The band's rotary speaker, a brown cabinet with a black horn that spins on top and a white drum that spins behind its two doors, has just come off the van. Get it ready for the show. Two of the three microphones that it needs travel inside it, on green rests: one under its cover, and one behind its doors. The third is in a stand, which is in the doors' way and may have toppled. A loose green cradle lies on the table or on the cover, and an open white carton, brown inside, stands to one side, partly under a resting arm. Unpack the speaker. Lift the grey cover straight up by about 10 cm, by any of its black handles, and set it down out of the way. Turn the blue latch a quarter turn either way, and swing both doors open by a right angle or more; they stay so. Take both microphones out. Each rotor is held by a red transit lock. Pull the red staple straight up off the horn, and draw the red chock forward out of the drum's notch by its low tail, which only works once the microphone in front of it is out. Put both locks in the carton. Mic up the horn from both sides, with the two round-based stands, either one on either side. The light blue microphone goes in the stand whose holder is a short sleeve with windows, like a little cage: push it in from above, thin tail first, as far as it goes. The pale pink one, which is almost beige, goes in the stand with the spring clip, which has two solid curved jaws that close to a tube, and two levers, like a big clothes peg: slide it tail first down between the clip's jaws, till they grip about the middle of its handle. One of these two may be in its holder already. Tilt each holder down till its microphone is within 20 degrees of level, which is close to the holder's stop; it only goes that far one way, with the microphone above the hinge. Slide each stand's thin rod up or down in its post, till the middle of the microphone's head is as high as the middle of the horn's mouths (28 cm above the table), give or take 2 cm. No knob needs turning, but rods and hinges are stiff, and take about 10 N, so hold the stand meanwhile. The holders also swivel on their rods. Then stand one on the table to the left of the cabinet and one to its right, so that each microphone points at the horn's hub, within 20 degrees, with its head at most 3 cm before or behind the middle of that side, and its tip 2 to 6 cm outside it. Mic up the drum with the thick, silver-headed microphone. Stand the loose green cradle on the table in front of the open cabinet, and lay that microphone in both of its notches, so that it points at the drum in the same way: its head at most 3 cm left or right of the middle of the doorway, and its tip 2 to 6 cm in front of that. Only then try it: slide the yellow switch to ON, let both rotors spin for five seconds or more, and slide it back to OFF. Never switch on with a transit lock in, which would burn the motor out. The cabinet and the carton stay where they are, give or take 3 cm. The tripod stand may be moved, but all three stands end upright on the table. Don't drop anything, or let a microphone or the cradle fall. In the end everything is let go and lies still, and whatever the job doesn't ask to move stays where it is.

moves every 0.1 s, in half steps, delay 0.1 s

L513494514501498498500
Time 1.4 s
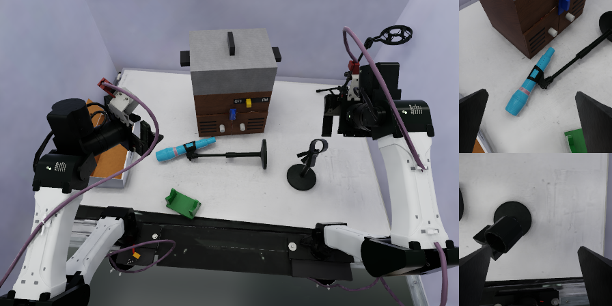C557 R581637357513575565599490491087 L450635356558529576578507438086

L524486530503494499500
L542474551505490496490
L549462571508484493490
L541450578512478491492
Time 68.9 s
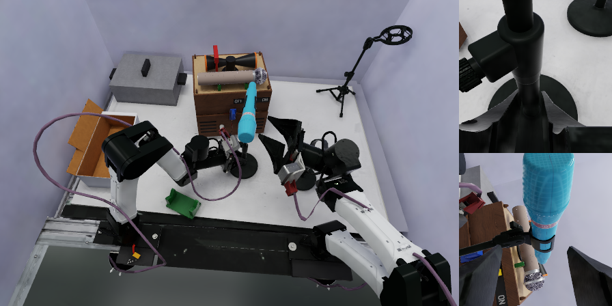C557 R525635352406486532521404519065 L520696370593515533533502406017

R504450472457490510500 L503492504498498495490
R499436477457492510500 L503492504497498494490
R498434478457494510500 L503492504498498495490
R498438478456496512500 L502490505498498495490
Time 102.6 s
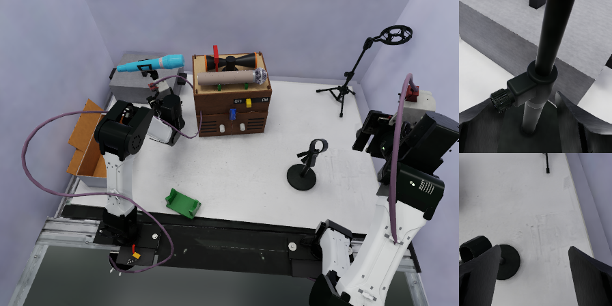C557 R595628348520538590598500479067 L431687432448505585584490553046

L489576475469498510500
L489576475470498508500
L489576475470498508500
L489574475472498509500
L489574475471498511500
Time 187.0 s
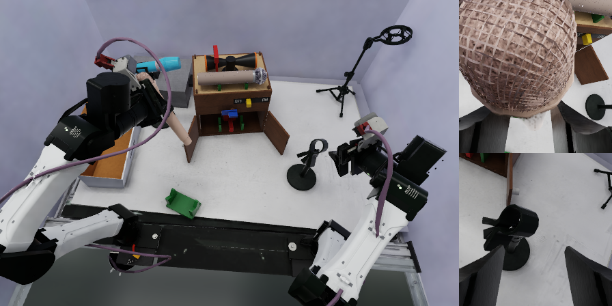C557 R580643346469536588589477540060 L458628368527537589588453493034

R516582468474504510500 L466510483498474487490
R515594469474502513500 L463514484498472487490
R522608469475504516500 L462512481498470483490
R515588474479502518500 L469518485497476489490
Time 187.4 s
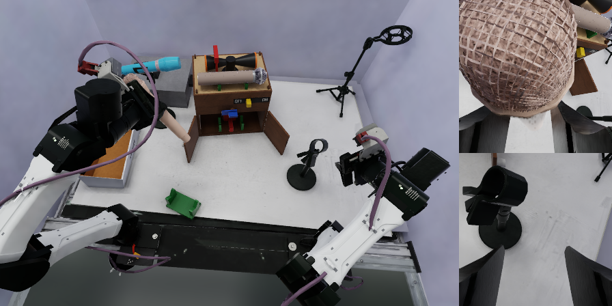C557 R586651341479544587591475534060 L455625365521532592584445499034

R499588486486492520500 L465514485498474487490
R488590498493484524500 L464512487499472486490
R485606503498482529500 L461512483498470483490
R488580505500486525500 L467520489498476487490
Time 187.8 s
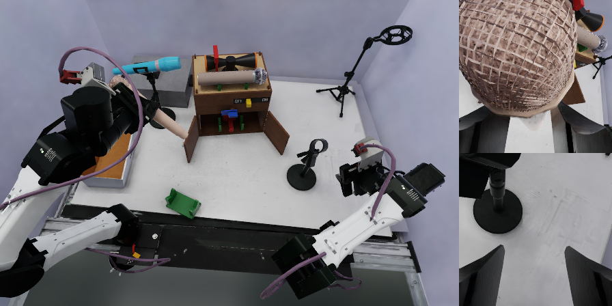C557 R589664339479549584591480535060 L451621361516526595578437504034

R481570517510482524505 L462516486499474486490
R473564528518476524505 L459514484501470482490
R466568531520474530500 L461510483501472482490
R460570539523468533500 L460508482502470480490
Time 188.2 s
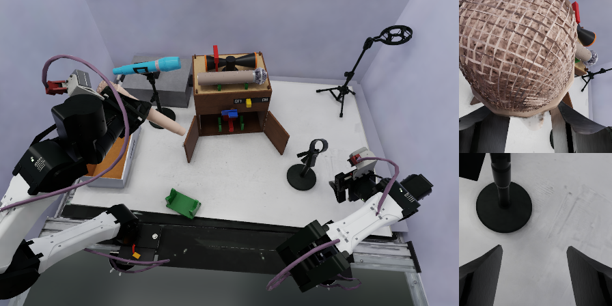C557 R589677340470546583590485541064 L447619358510521597570429508034

R456562546528464532500 L456510484502468480490
R460544539528470527500 L463514488499474486490
R462536536526472526505 L468520496497478494490
R468526532526476524505 L474526501496482500490
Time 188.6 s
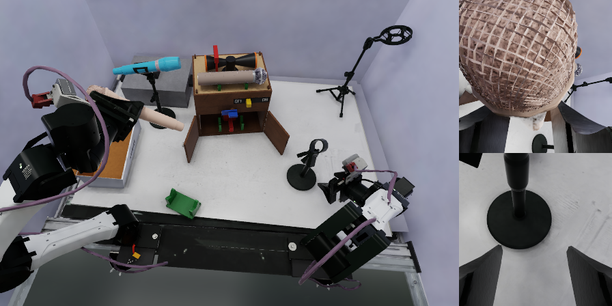C557 R585687345454537581585492552064 L444616356505517598562422510034

R463526529525476525500 L483528502494488503490
R462526522520480525500 L486528501494490506490
R468514512515486522500 L488528500494492506490
R472508509514488520500 L490528501494494506490
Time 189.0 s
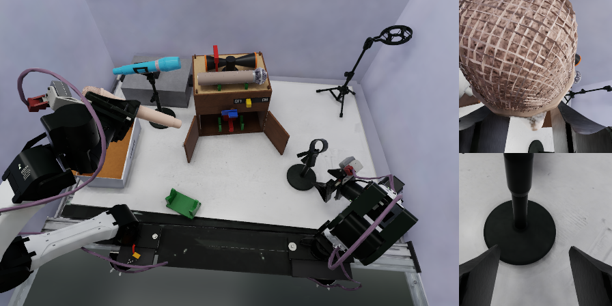C557 R582693350444527578580492560069 L442615356501516599559420512034

R472508505511490522500 L491528500494494506490
R469514503507488525500 L493530501493494505490
R465514501506488526500 L493530501493494505490
R466514499504490525500 L493530501492494507490
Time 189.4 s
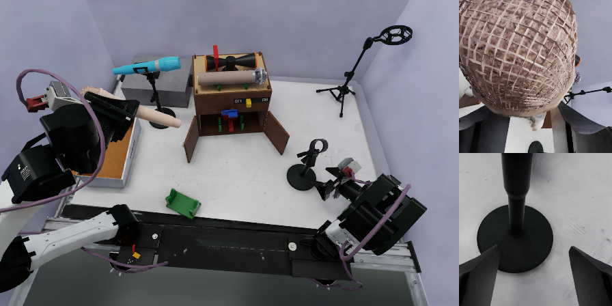C557 R582695352440522577577489563069 L442615356500516599559420513034

R468510500505490524500 L493530501493494508490
R469508498505492524500 L493530501493494508490
R469506494500492525500 L493528501493496508490
R471504490498494524500 L492528502493494508490
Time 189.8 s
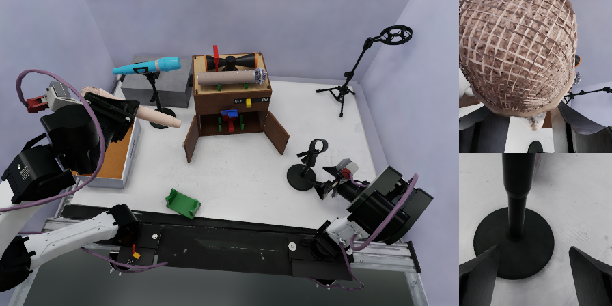C557 R581697354437519576575487565069 L442615356500516599558420513034

R473500487495496525500 L492530502493494508490
R473498487496496523500 L495528502493496508490
R475496488496498523500 L492528502493496508490
R475496488496498523500 L492528502493494508490
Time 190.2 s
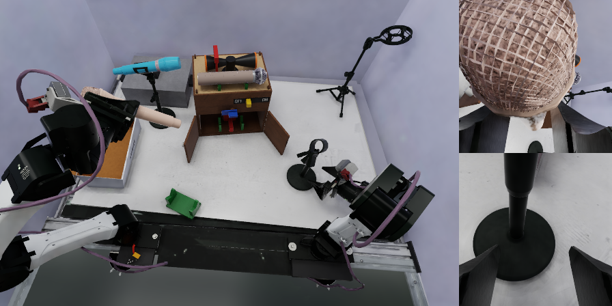C557 R581697354436517575574486566069 L442615356500516599558420513034

R473498487493498524500 L495528502493496508490
R472498484492496526500 L495528502493496508490
R472498484492496526500 L495528502493496508490
R472498484493496524500 L495528502493496508490
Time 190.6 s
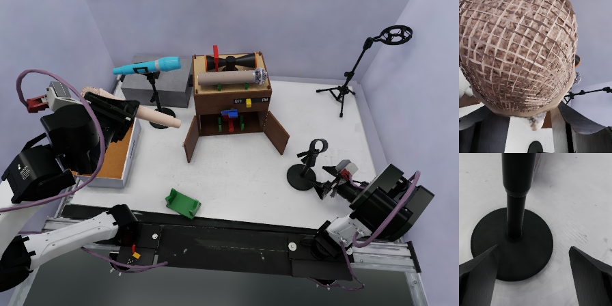C557 R581698354436517575574485566069 L442615356500516599558420513034

R476494489493498524500 L495528502493496508490
R478492490493498524500 L493528501493496508490
R478492490493498524500 L495528502493496508490
R476494489493498524500 L495530502493496508490
